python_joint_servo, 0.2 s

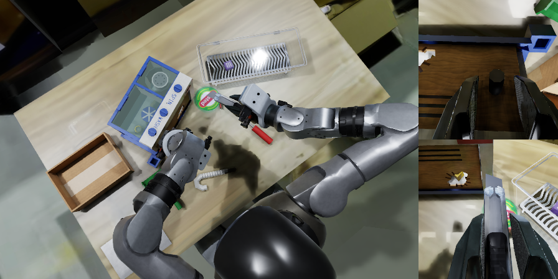R joints 65 -88 -39 -49 84 -3 -20, 242 -202 128, 85 19 -50, 21 -98 -1, 21. L joints -119 20 -106 0 0 16 -65, 302 -30 93, 42 7 -90, -21 98 -2, 31. Camera 149 -13 835, 10 -12 -99, -76 -65 0
right.servo_j([1.139, -1.532, -0.676, -0.855, 1.471, -0.048, -0.348])
right.gripper.move(0.021)
left.servo_j([-2.079, 0.348, -1.858, 0.007, -0.005, 0.277, -1.136])
left.gripper.move(0.031)

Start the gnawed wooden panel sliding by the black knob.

right.servo_j([1.190, -1.412, -0.513, -0.761, 1.251, -0.146, -0.166])
right.gripper.move(0.000)
left.servo_j([-2.077, 0.347, -1.854, 0.006, -0.002, 0.279, -1.127])
left.gripper.move(0.032)
